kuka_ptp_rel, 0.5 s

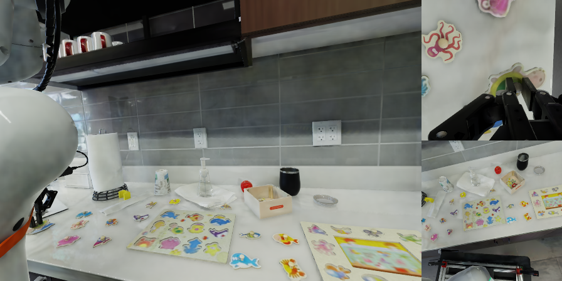R joints 37 15 28 -140 -15 153 -18, 188 454 65, 1 1 -100, -99 -11 -1, 12. Camera -8 -313 352, 88 46 -11, 46 -89 -7

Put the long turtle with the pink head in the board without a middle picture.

PTP_REL {A1 -2.86, A2 -5.13, A3 -3.74, A4 -5.54, A5 3.44, A6 0.00, A7 11.62}
GRIP(0.0)
